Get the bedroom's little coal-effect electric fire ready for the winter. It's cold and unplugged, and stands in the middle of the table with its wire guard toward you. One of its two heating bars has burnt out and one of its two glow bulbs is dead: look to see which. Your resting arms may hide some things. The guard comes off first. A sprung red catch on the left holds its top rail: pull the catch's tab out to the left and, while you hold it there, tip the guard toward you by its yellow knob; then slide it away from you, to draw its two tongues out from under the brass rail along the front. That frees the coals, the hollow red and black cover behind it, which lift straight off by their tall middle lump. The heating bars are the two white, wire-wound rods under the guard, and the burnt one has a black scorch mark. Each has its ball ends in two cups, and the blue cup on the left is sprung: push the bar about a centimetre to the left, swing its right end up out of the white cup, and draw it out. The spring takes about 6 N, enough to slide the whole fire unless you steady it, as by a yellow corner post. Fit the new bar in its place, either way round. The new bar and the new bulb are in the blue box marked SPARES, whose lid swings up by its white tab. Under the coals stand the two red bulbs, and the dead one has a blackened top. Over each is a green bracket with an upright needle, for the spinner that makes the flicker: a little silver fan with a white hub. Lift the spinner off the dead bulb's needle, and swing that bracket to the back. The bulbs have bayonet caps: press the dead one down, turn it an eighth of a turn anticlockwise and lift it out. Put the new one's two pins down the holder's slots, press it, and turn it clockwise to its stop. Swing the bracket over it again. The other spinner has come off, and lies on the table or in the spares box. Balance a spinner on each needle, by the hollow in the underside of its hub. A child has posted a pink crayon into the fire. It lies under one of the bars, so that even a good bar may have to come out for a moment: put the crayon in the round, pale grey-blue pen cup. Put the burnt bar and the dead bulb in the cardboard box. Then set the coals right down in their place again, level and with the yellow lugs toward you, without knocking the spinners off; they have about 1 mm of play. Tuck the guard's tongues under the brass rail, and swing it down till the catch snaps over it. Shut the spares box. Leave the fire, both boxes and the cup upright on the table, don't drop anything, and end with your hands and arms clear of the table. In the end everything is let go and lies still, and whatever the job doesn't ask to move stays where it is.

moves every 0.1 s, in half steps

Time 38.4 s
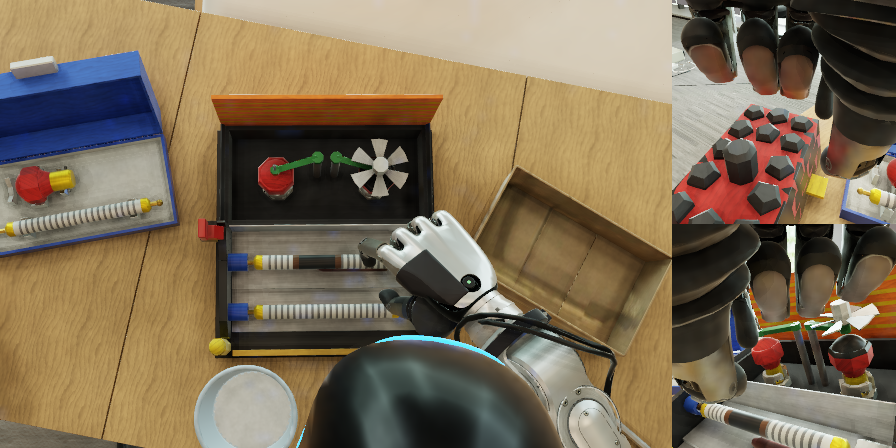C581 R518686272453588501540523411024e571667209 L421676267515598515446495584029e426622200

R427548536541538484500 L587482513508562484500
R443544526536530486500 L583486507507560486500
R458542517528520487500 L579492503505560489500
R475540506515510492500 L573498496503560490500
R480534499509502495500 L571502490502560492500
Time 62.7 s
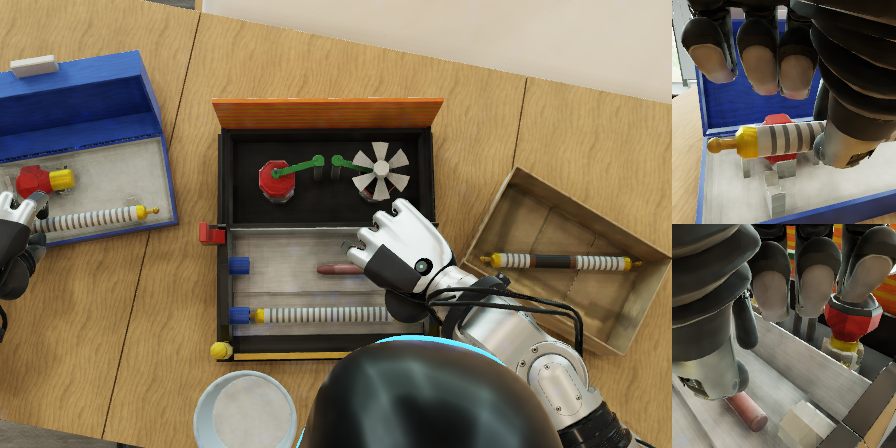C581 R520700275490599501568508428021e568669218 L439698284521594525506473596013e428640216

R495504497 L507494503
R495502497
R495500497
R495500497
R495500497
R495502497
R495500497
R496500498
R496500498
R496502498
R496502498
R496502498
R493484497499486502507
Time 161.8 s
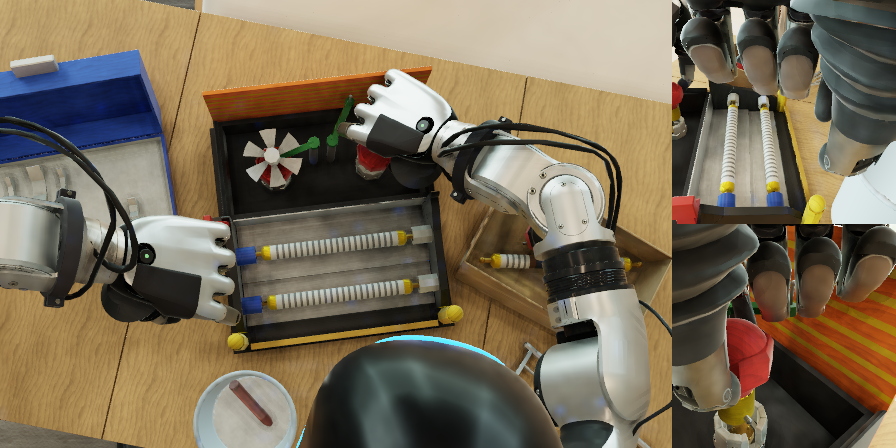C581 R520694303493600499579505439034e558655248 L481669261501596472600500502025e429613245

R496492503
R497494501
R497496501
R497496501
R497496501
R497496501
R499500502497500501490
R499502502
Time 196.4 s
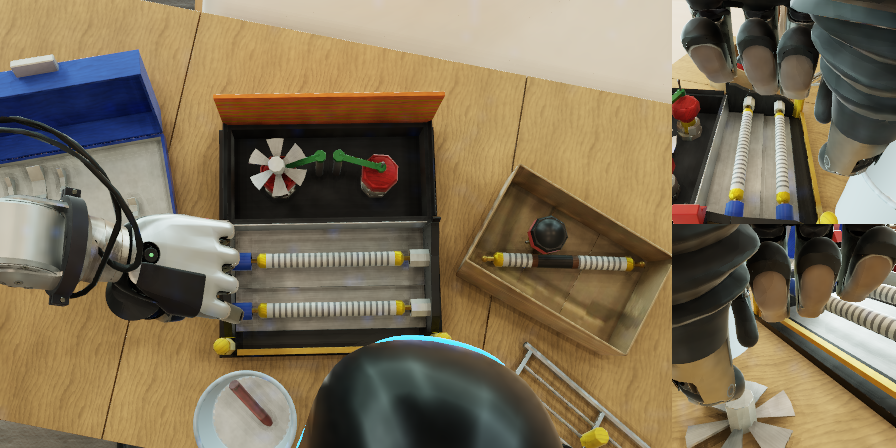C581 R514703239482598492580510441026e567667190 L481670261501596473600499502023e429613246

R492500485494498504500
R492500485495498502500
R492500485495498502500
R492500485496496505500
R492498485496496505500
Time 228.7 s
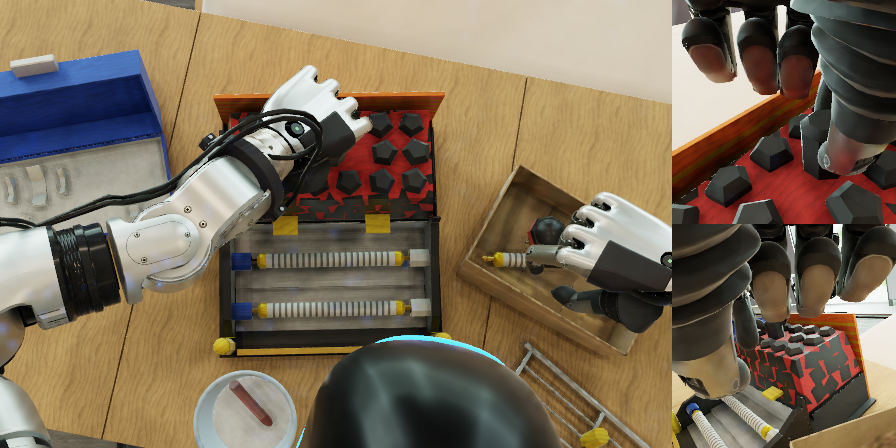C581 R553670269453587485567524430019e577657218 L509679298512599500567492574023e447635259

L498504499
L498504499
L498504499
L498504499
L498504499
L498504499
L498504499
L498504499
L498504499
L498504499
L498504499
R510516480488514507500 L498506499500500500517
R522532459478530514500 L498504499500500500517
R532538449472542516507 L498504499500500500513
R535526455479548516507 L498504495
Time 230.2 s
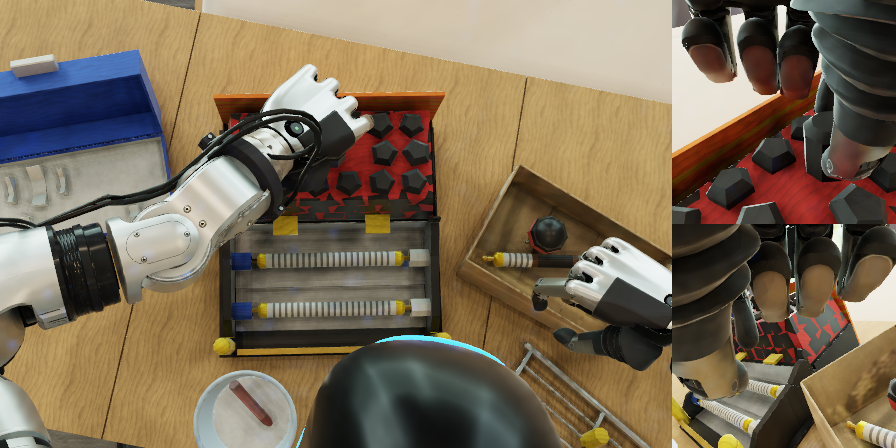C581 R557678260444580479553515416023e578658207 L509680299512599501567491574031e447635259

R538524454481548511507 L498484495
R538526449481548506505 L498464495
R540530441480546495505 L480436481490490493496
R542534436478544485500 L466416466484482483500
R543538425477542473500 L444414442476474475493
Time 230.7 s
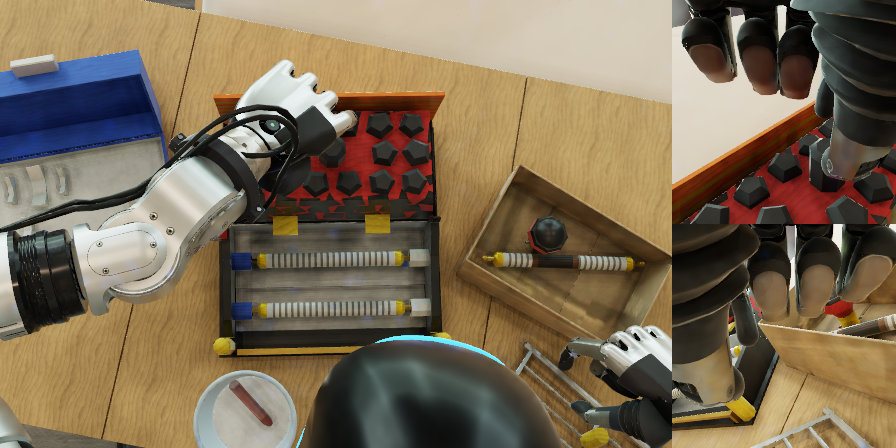C581 R563686247436575484524499403028e573658189 L505671296515599498563492577031e442632258

R545540417476540466500 L436416427473472469494
R539540432480530468500 L423444425480482473494
R534538452486520473500 L420468430491494478500
R524538474492510485500 L416500435503512486500
R517540479495506493500 L418516440510522489500
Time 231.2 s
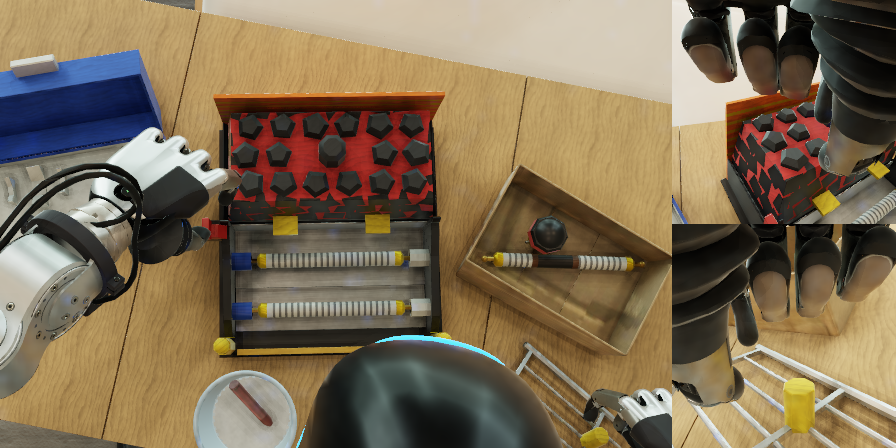C581 R571695235448585487502486401028e565659178 L482666279529595487551496586023e425620235

R511528487 L413532445515528492500
R503518488 L405542449520530496500
R498508490 L421540457514524498500
R499506493 L440534464506518501500
R499504493 L468520480502508501500
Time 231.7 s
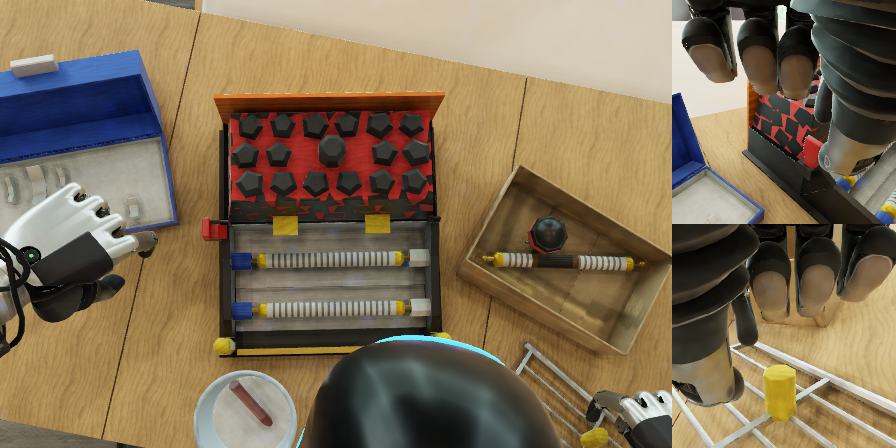C581 R572697234449585487501485401028e565659179 L466673271529595493564486576023e422615222

R499504493 L481514484
R500504491 L493510488
R500504491 L494508488494498499500
R500504491 L494508490494496499500
R500504491 L494508490494496499500
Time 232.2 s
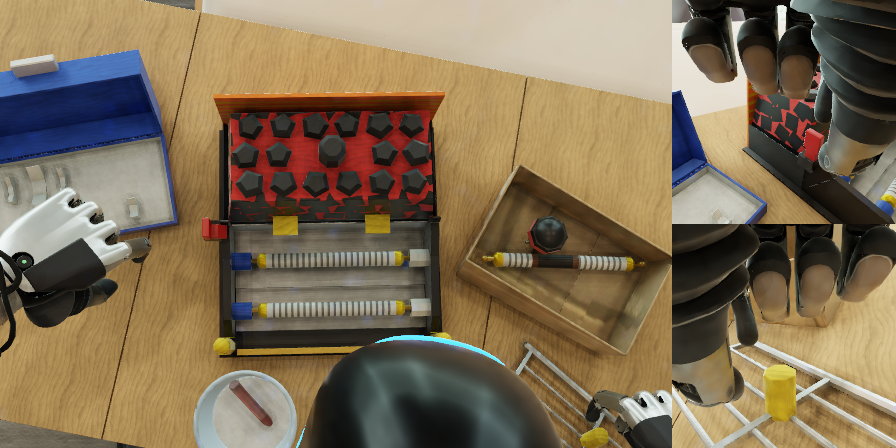C581 R572697234449585487501485401028e565660179 L465674270529596494566485574023e422615221

R499504493 L495508493494496499500
R498504495 L495508491494496499500
R500502496 L495508491494496499500
R500502496 L494506490494496499500
L494506490494496499500
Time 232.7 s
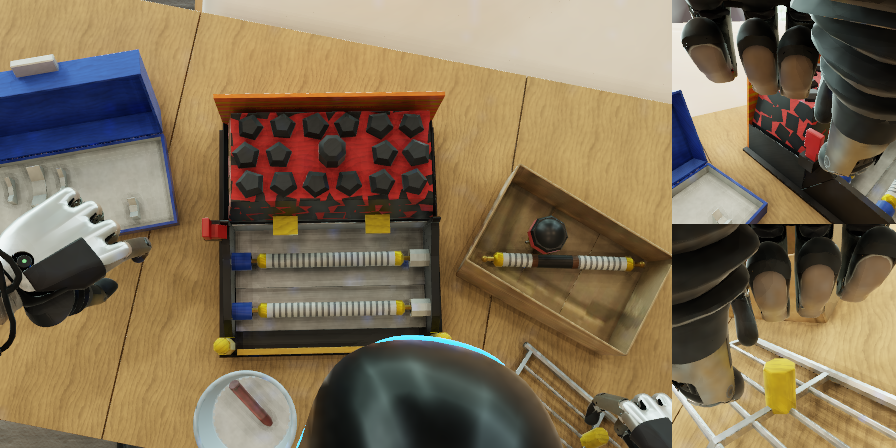C581 R572697233449585486501484401028e565659179 L464674270529596493566485574023e422615222

L495506491494496499500
L495506493494496499500
L495506493494496499500
L495506493496496500500
L495506493496498500500
L495506493
R502508501 L495506493494496499500
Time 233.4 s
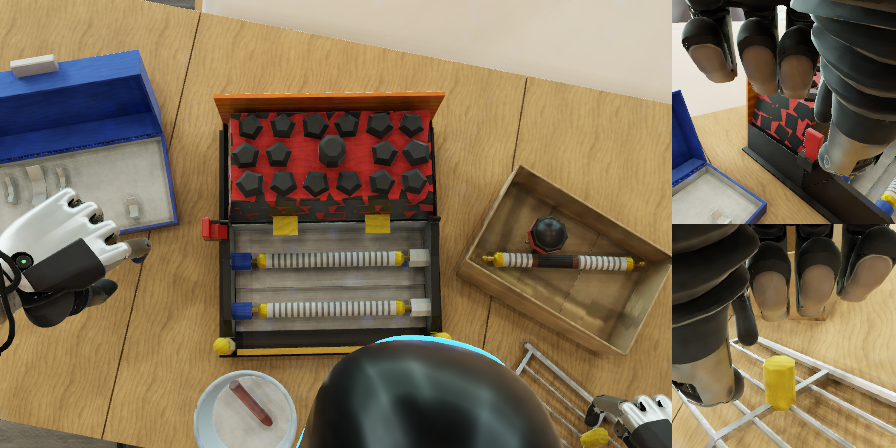C581 R572698233449585486500484401028e565659179 L464674270529596493566485574022e422615222

R504514502498500499500 L495506491494496499500
R504520500 L495506491494496499500
R504520500 L495506491494496499500
R504520500 L495506491494496499500
R504520500 L495506491494496499500
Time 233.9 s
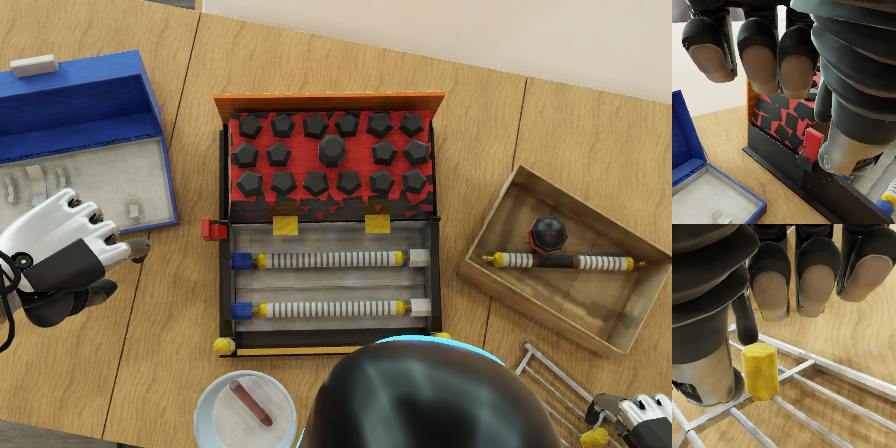C581 R573701233449585486500483401028e565661180 L464674270529596493566485574022e422615221

R504520500497498501500 L495506491494496499500
R505520503 L495508491494496499500
R504514502 L496506494
R500508500 L497504496
R498502499498498499470
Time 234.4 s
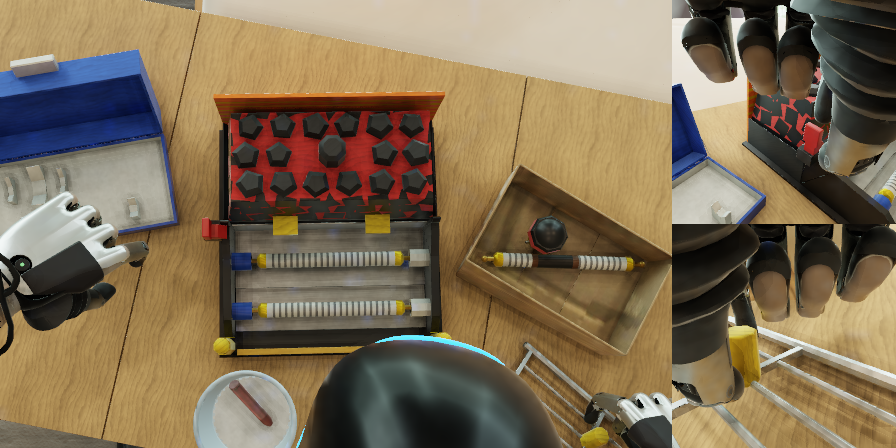C581 R574704233448584485500482402022e566662182 L464674270529595492565486574022e422615221

R499500502498498499470
R499500502498498499488
R499500502500498500488
R499500502500498500488
R499490502
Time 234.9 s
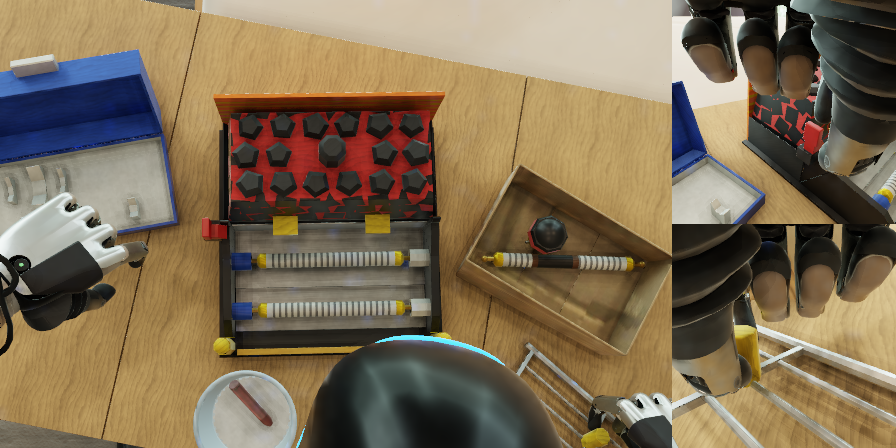C581 R574704233449584485500482402016e566661182 L464674269529595492565487575022e422615221

R499480502
R498454504
R498430508
R476418522509488500490
R454416535518480500490
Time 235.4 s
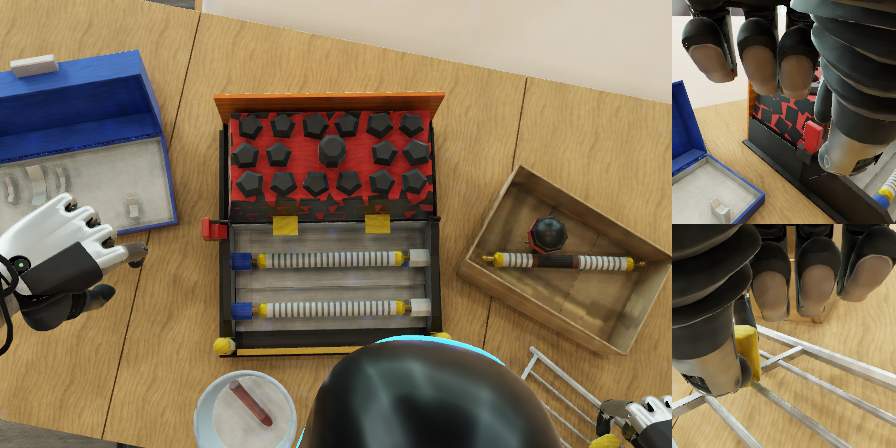C581 R572694233450585483504482402016e567657179 L464675269529595492565487575022e422615221

R421424553529468501490
R401434561535464501490
R387450572541466502490
R383462577546472502490
R407480559536480500490
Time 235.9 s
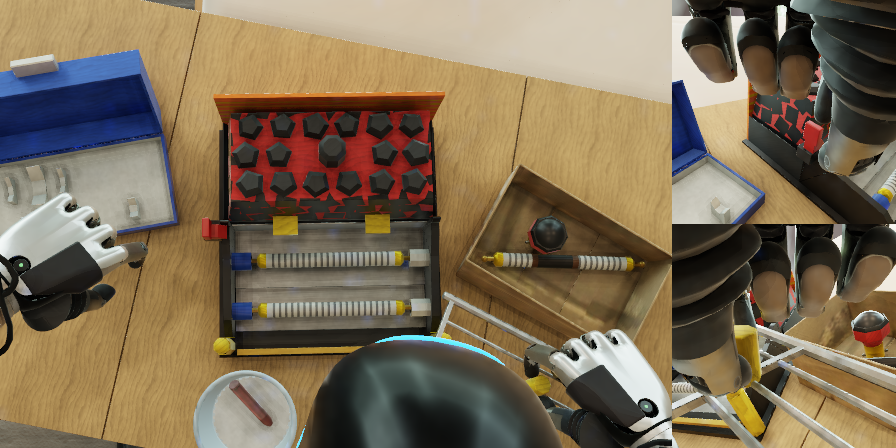C581 R552682248452588497525510404016e566661181 L464675269529595491565487575022e422615221

R430488544527486500490
R461496521513492500490
R480498510506496501490
R490500502
R495498502
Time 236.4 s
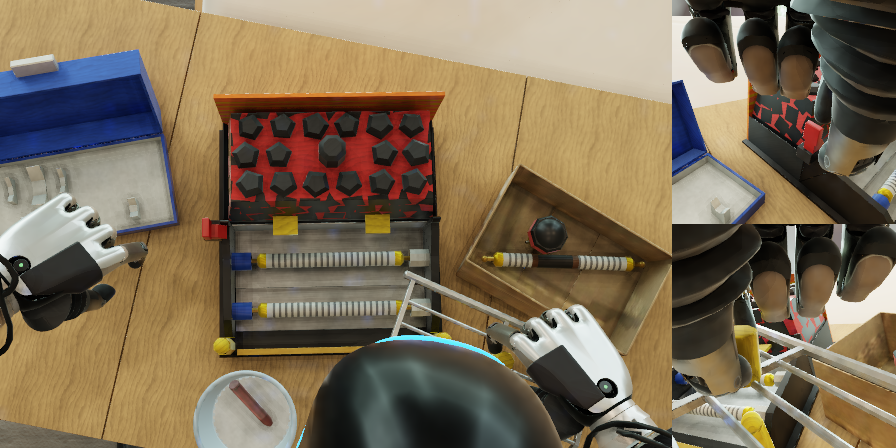C581 R545681252453588502529517406016e565664184 L464675269529595491565487575022e422615221

R495498502
R495496502
R495498502
R495498502
R495498502
R495496502
R495496502
R496498503
R497498501
R497498501
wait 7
R467476531510486489490
R435454562519472480490
R416446577523462471490
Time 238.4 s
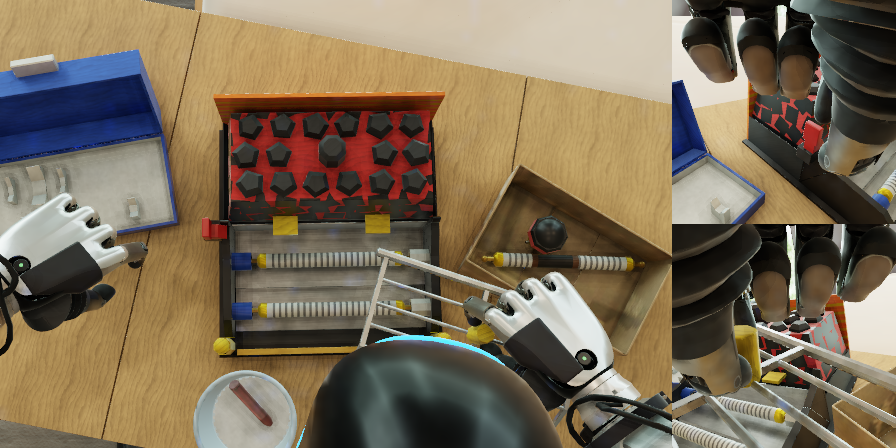C581 R538674260459591506541525412016e569665193 L464675269529595491565487575022e422615221

R415456570518462471490
R421474562515464474490
R425486555510464474490
R416518541500476478490
R405540532494486479490
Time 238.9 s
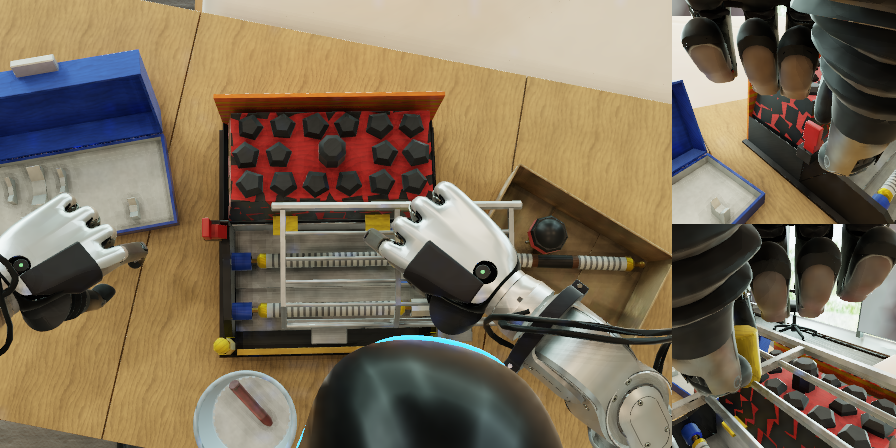C581 R519667273472596510567527431016e573663220 L464675269529595491565487575022e422615221

R410558516490498484490
R430558511494504484490
R465554503500506487490
R487546500505506489490
R501526503506504492490
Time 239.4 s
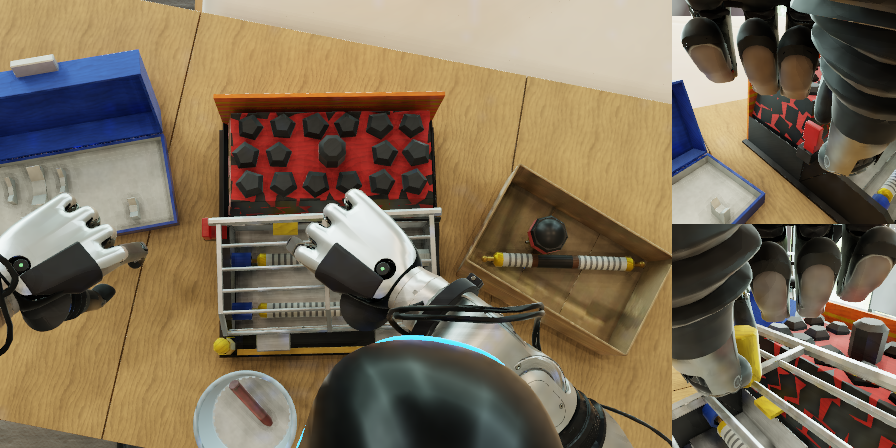C581 R507679273480598505570518431016e564670225 L464675269529595491565487575022e422615221

R503506508507504495490
R504494511507502499490
R503494508507502499490
R503492508
R503492508
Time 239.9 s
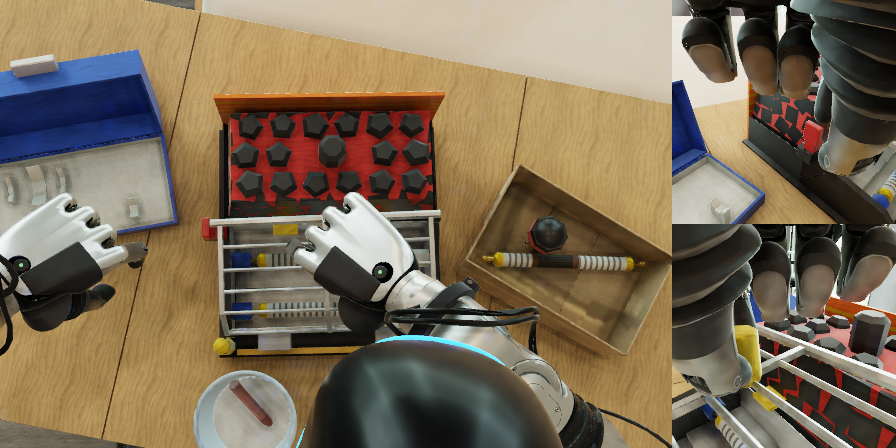C581 R507680273481598506570518431016e564670224 L464675269529595491565487575022e422615221

R503492508
R503492508
R503492508
R503492508
R503492508
R501492507
R502494505
R501496503
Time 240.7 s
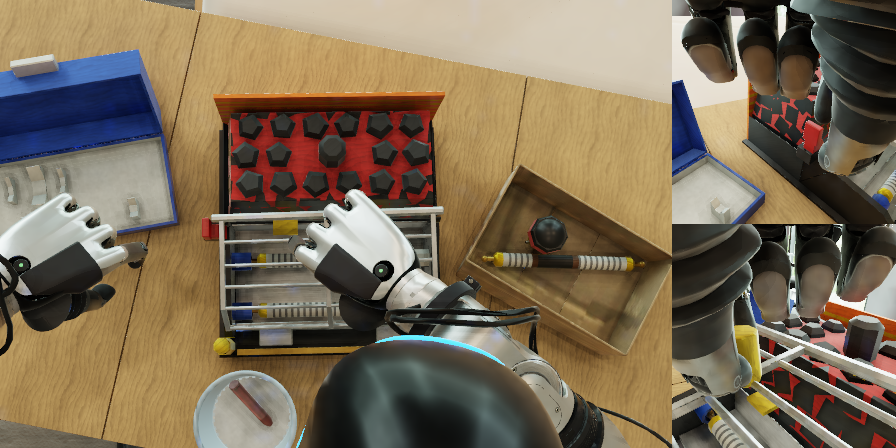C581 R507679273481598508569519431016e564670225 L464675269529595491565487575022e422615221

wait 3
R501500503
R503504504498500499490
R504506502
R504508502
R503516499
R501524498
R498528499
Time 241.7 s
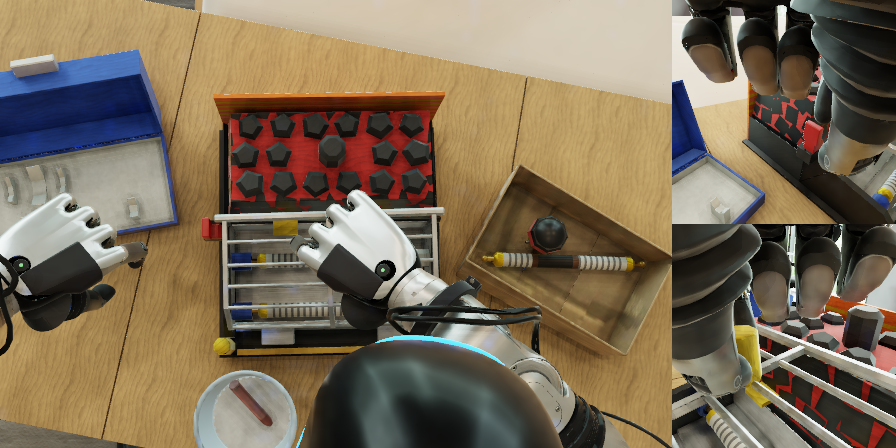C581 R508681274481598508569519430016e565670224 L464675269529595491565487575022e422615221

R498526499
R496520498
R495512497
R495508497502500501490
R494508495
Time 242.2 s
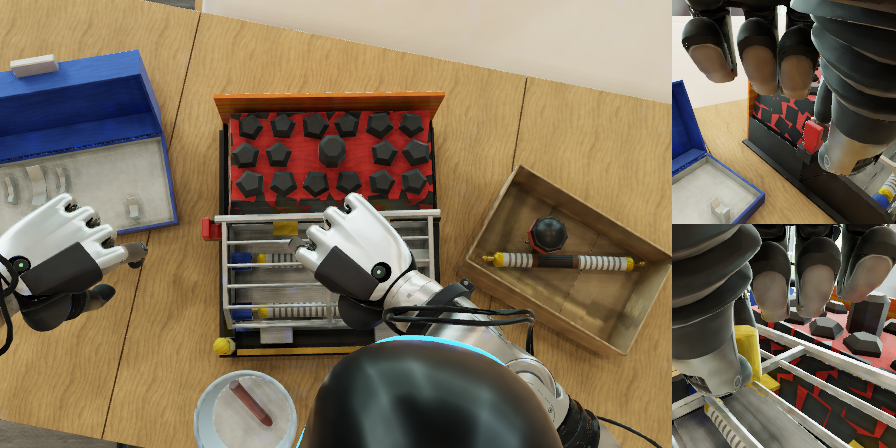C581 R507684274482598509569519430016e564671222 L464675269529595491565487575022e422615221

R497508496502500505490
R499506497503498508490
R504508497502498510490
R505510498501500512490
R505510498501500512490
